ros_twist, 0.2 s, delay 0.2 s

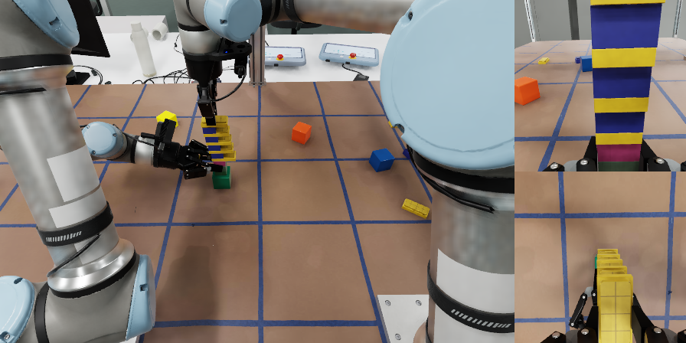R 458 114 239, 0 0 -100, -100 -1 0, 31. L 459 110 80, 1 -96 -26, -100 -1 -1, 32. Camera -138 6 668, 69 0 -72, -1 -100 -1

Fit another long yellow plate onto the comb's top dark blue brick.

right_twist: {linear: {x: 0.000, y: -0.002, z: 0.005}, angular: {x: 0.01, y: -0.01, z: 0.00}}
right_gripper: {position: 0.050}
left_twist: {linear: {x: 0.000, y: 0.000, z: 0.000}, angular: {x: 0.00, y: 0.00, z: 0.00}}
left_gripper: {position: 0.000}
